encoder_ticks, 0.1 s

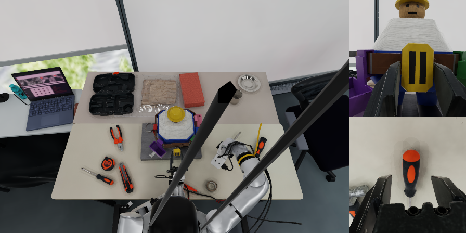R joints -92 -70 107 20 -8 -29 55, 319 -245 58, 16 -15 -98, 66 75 0, 46. L joints -18 6 -58 4 15 -14 68, 283 -13 154, 90 2 44, 3 -100 -1, 30. Camera -2 0 981, 49 -1 -87, -1 -100 0
1000,1250,3263,2274,1959,1719,2675,46,1839,2113,1386,2099,2216,1889,2821,30

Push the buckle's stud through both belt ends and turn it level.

1000,1250,3263,2274,1959,1719,2675,46,1823,2112,1401,2116,2196,1880,2809,0
